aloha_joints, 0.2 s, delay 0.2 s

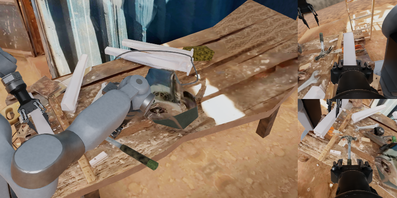R joints 1 19 -46 96 12 4 -74, 426 -298 139, 2 41 -91, 93 34 17, 59. L joints 47 -32 41 -129 -8 28 22, 223 -40 54, 12 -72 -68, -96 8 -25, 54. Camera 61 -996 998, 43 60 -67, 81 -58 0
[0.815, -0.558, 0.708, -2.253, -0.144, 0.492, 0.385, 0.53, 0.025, 0.326, -0.810, 1.674, 0.217, 0.071, -1.291, 0.58]

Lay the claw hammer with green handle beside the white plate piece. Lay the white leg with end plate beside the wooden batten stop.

[0.820, -0.565, 0.720, -2.239, -0.129, 0.486, 0.385, 0.78, 0.066, 0.323, -0.860, 1.674, 0.230, 0.074, -1.278, 0.59]
